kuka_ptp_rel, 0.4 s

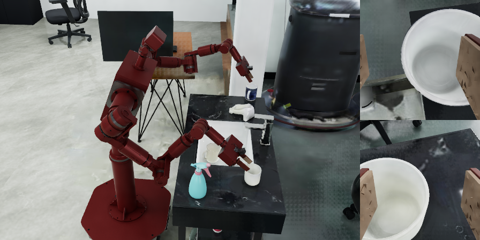R joints 159 -95 -90 -96 -19 88 9, 707 -334 126, 78 -24 -57, -29 -96 1, 45. L joints -7 57 -43 -64 -55 78 -10, 773 514 135, 58 -10 -81, -17 -99 0, 45. Base. Camera 520 -1554 1193, -9 82 -56, 99 10 0

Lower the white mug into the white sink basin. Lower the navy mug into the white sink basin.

R: PTP_REL {A1 1.97, A2 0.73, A3 3.28, A4 9.23, A5 1.35, A6 -3.94, A7 -0.28}
R: GRIP(32.3)
L: PTP_REL {A1 -0.47, A2 3.50, A3 1.94, A4 9.00, A5 -0.43, A6 -4.21, A7 3.74}
L: GRIP(31.4)
